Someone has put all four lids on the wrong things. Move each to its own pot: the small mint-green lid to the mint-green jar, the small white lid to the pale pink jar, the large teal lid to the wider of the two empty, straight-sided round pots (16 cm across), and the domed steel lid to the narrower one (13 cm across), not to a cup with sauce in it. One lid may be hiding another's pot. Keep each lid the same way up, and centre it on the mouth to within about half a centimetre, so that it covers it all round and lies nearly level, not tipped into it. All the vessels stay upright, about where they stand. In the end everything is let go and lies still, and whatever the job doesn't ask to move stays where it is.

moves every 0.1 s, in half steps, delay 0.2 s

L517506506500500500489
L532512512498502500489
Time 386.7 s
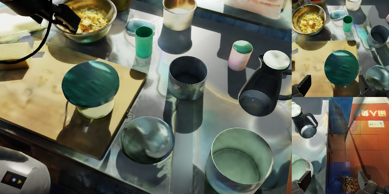C553 R618613308519589541591500458089e545562177 L451610382519589542591500459089e411560237

L568526526498502500492
L597536539496502500500
L633550552494502501500
L656560562492504501500
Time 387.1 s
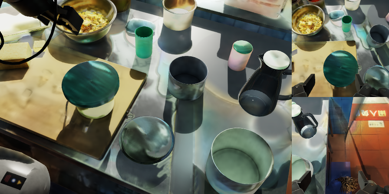C553 R618613308519589541591500458089e545562177 L456612384519589542591501457078e411556241

L670564572492504501500
L677564578490504501500
L681564581490504501500
L683564583488502499500
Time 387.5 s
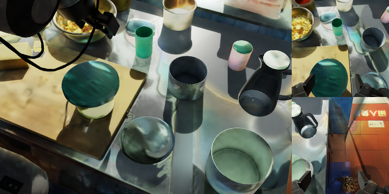C553 R618613308519589541591500458089e545562177 L477621390518590540589503455078e416544257

L685564583488502499500
L685566583490502499500
L684566587492504499500
L678566589492504501500
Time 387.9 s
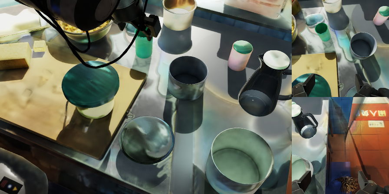C553 R618613308519589541591500458089e545562177 L501630399518592536588502452078e428535280

L676564592492502501500
L678564593494502501500
L680564593494502499500
L680564589492502499500
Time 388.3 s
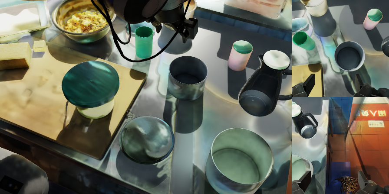C553 R618613308519589541591500458089e545562177 L522638407517593532586502449078e439534302

L680566587492502501500
L679566583492502503500
L675562580492502503500
L667560579495500505500
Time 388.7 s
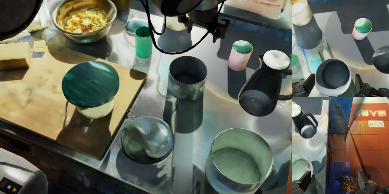C553 R618613308519589541591500458089e545562177 L549648418518594529584500446078e453544327

L648558579495500505500
L636556576
L618562576498498504500
L606568578
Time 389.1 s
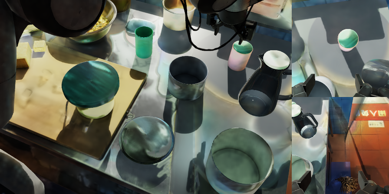C553 R618613308519589541591500458089e545562177 L568656425518595525583499445078e465557341

L582572575
L565572569
L543558557
L532540547
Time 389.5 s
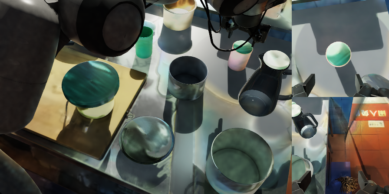C553 R618613308519589541591500458089e545562177 L582668433517596523584499445078e476576349

L520518534
L513500525
L508492515
L503488512
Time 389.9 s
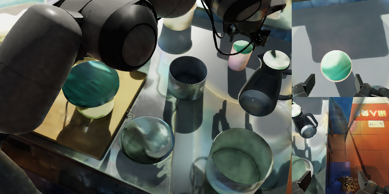C553 R618613308519589541591500458089e545562177 L586675438517596523584498446078e481585351

L501490508
L501492506
L501496506
hold
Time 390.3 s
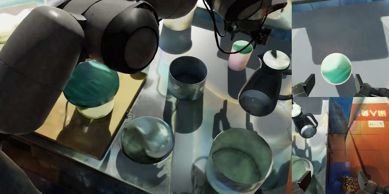C553 R618613308519589541591500458089e545562177 L586674439517596524584499446078e481587352

hold
hold
hold
hold
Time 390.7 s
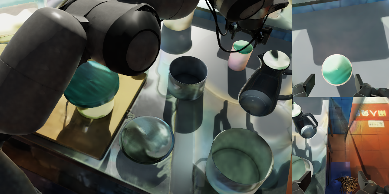C553 R618613308519589541591500458089e545562177 L586673439516596525584500445078e482588351

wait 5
L502500500500494500500
L502504504502484498500
L507508509504470498500
L512514513507456495500
L514516514509454495500
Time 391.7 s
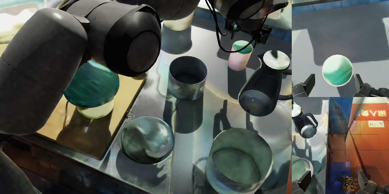C553 R618613308519589541591500458089e545562177 L586674440515595526585500448078e483588351

L516518514509456495500
L514522514507462495500
L512524519506468497500
L508528519504478498500
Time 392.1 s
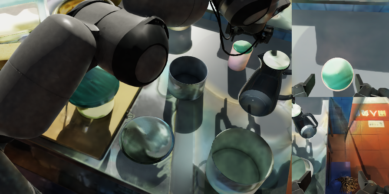C553 R618613308519589541591500458089e545562177 L587676441511594532594501465078e486591349

L509530521504486498500
L508524517502492498500
L506516513502494498500
L505506509502494498500
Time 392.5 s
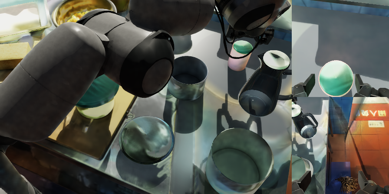C553 R618613308519589541591500458089e545562177 L588680443508594534597501474078e488597348

L505502505502494498500
L504500503
L502500502
hold
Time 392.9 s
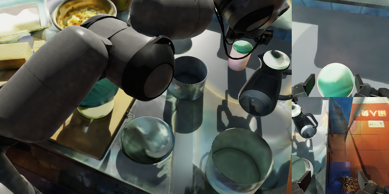C553 R618613308519589541591500458089e545562177 L589680444508594534597501475078e489599349

hold
hold
hold
hold
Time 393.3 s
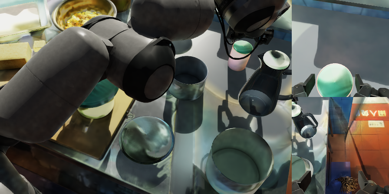C553 R618613308519589541591500458089e545562177 L589680444508593535597500477078e489600349

hold
hold
L500502500
L500504502
L500504502
L500504502
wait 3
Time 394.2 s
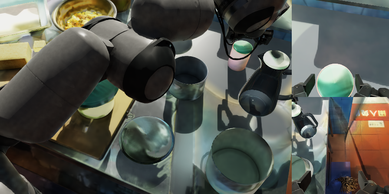C553 R618613308519589541591500458089e545562177 L589681444508593535597500477078e489600349

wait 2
L500500500500502500460
L500500500500502500460
L500500500500502500460
L500500500500502500460
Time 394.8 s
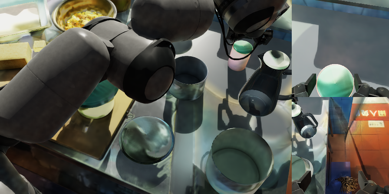C553 R618613308519589541591500458089e545562177 L589681444508593535597500477070e489601349

L500500500500502500460
L500500500500502500460
hold
hold
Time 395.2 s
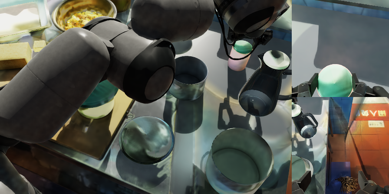C553 R618613308519589541591500458089e545562177 L589681444508593535597500477066e489601349

hold
hold
hold
hold
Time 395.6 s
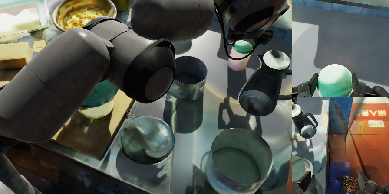C553 R618613308519589541591500458089e545562177 L589681444508593535597501476066e489601349

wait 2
L500484500
L500468500
L500458500
L500452500
L498460496
L495474495
L493486493
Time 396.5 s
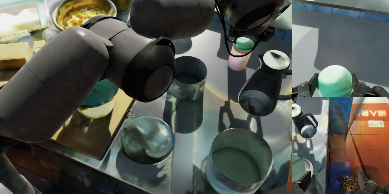C553 R618613308519589541591500458089e545562177 L590676445509593536597500476066e489599349

L491492491
L491494491
L491494491
L493492491
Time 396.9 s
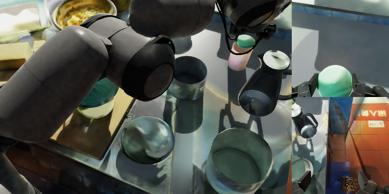C553 R618613308519589541591500458089e545562177 L590675445510593537597500476066e489599348

L495492493
L499494492
L501498494
L501502494
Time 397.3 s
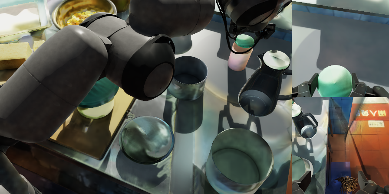C553 R618613308519589541591500458089e545562177 L589675445508593536597501476066e489598348

L502506496
L500506496
L500504498
hold
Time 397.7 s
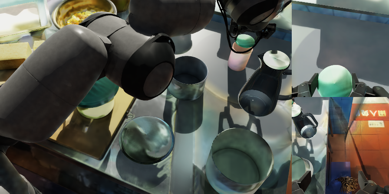C553 R618613308519589541591500458089e545562177 L589674445508593535597501476066e489598348

hold
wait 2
R496506519498496500500 L482498502
R492510535496490500500 L462496503
R483520575494482501500 L424494503500498498490
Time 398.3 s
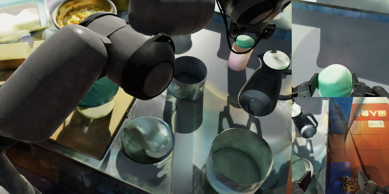C553 R618613308519589541591500458089e546561177 L588675444508594535597501476066e488597348

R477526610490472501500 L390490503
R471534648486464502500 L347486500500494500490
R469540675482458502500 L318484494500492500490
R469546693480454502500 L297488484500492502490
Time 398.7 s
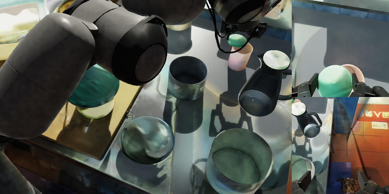C553 R615616316516590541594499465089e552555182 L580674446509594534597499477066e483587349

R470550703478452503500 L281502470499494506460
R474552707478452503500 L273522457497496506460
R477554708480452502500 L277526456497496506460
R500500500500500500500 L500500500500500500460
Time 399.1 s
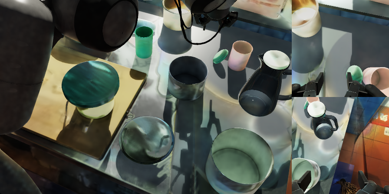C553 R608622339507593536599497487089e565540203 L555669451509593536598498481045e470568348

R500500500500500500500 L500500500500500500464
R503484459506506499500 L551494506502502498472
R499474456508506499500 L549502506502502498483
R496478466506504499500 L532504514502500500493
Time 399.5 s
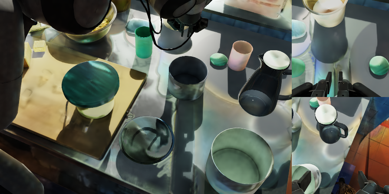C553 R606628353503595530600498498089e571534223 L538671447506594534598500482007e462559345

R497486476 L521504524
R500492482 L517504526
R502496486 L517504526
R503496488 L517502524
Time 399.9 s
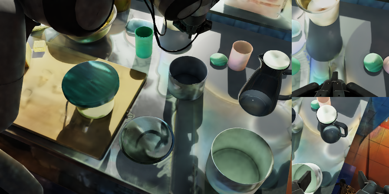C553 R606626351503595532600498497089e571534218 L540671445507594534598500481000e463559344

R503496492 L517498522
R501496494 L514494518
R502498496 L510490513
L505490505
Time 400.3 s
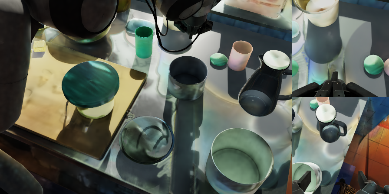C553 R606625349504595532600497496089e570535216 L541673447506594534598500481000e464561346

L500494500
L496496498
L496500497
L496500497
